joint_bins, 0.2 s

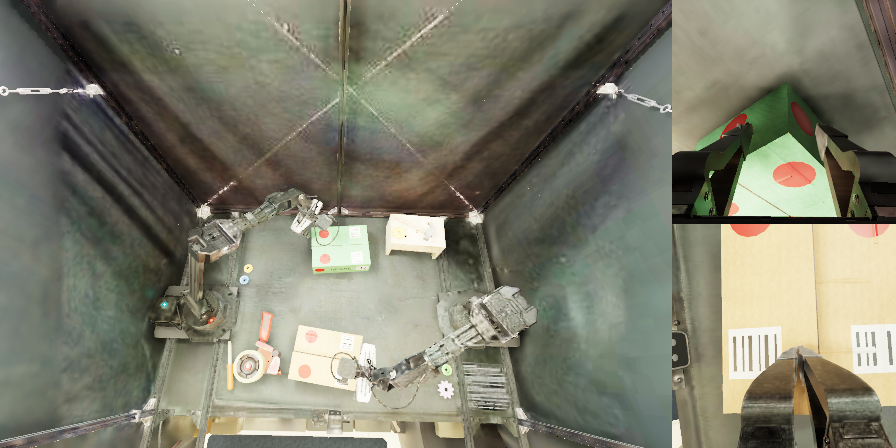R joints 32 9 21 -42 38 68, -171 -28 113, 12 59 -80, 99 -15 3, 0. L joints 47 27 -7 -16 68 85, 320 107 83, -14 -20 -97, 84 -54 0, 54. Camera -175 8 1137, 44 0 -90, 2 -100 1

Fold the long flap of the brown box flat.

127 129 131 126 124 131 0 128 128 128 128 128 128 255
